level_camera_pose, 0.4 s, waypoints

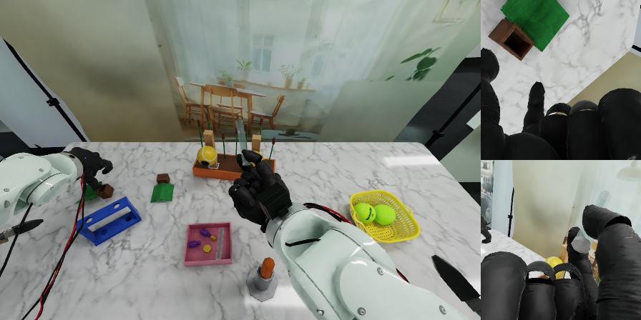R 7 277 275, -15 -50 85, 52 -77 -36, 10, tips 12 -131 195, 5 -152 185, -10 -130 105, 7 -131 92, 23 -123 99. L -465 521 390, -21 98 -4, -17 0 99, 50, tips -38 113 208, -40 180 193, -21 130 100, -12 126 85, 11 123 92. Camera 611, 0 74 68, 100 0 0
R502569319485450585552423464010t500500500i500500500m500500500r500500500l500500500 L384630347479598496483500599050t500500500i500500500m500500500r500500500l500500500

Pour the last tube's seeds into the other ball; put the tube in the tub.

R495566315468435569544425450000 L384631347479598496483501599053i501499500
